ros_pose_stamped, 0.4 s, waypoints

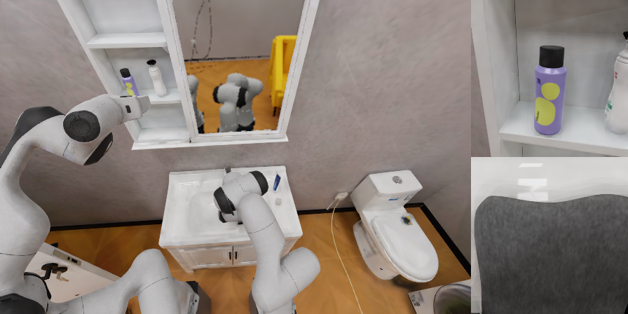R 468 -128 -140, 3 -11 -99, -1 -99 11, 78. L 497 311 722, 92 12 -38, 14 -99 0, 63. Camera -122 -40 1116, 65 -4 -76, -7 -100 0
right_pose: {position: {x: 0.4675, y: -0.1278, z: -0.1398}, orientation: {x: 0.998, y: -0.003, z: 0.013, w: 0.057}}
right_gripper: {position: 0.0780}
left_pose: {position: {x: 0.4974, y: 0.3106, z: 0.7222}, orientation: {x: -0.827, y: -0.057, z: -0.557, w: 0.037}}
left_gripper: {position: 0.0633}

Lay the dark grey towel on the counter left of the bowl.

right_pose: {position: {x: 0.4685, y: -0.1292, z: -0.1514}, orientation: {x: 0.998, y: -0.003, z: 0.015, w: 0.056}}
right_gripper: {position: 0.0776}
left_pose: {position: {x: 0.4975, y: 0.3107, z: 0.7222}, orientation: {x: -0.828, y: -0.058, z: -0.557, w: 0.037}}
left_gripper: {position: 0.0629}
